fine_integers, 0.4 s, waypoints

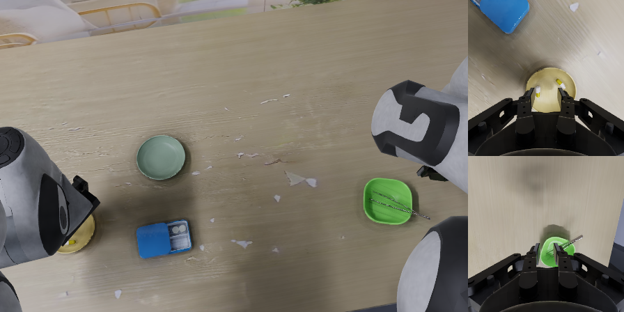R 338 -434 133, 0 0 -100, -100 -1 0, 24. L 389 219 48, 0 0 -100, -68 73 0, 39. Camera 48 -25 983, 40 -8 -91, -21 -98 0
33816,-43352,13281,22289,-22119,-10,2414,38870,21851,4833,11439,-29247,-75,3918

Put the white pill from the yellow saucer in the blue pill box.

33802,-43339,13280,22290,-22118,-15,2399,39401,21993,4371,11388,-29302,-87,3947
